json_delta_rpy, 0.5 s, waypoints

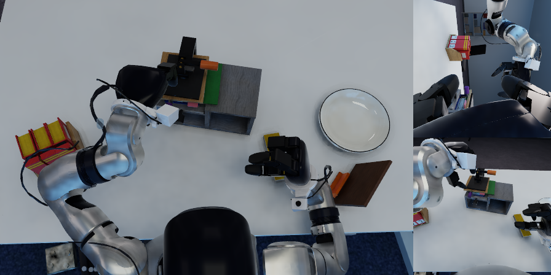R 195 -96 185, 8 100 -1, 0 1 100, 55, tips -15 50 131, -17 115 128, -49 43 59. L 320 72 237, 23 -28 -93, 87 -38 33, 54, tips 11 50 128, 12 114 136, 46 40 57. Camera 1 0 849, 36 -1 -93, -2 -100 0

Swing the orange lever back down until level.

{"done": true}
